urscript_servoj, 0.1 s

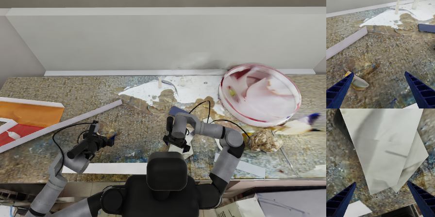R joints -104 -59 69 -111 -108 90 15, 304 -94 70, 0 0 -100, -45 -89 0, 103. L joints 67 78 101 -140 108 51 74, 338 312 221, 77 -23 -59, -28 -96 0, 103. Camera -107 -7 1160, 55 -1 -84, -1 -100 0
servoj([-1.8071, -1.0296, 1.2087, -1.9341, -1.8929, 1.5710, 0.2576]) # right
rq_move(0) # right
servoj([1.1696, 1.3662, 1.7572, -2.4500, 1.8883, 0.8871, 1.2835]) # left
rq_move(0) # left

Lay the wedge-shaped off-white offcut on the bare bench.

servoj([-1.7718, -1.0336, 1.2294, -1.9367, -1.8617, 1.5448, 0.2478]) # right
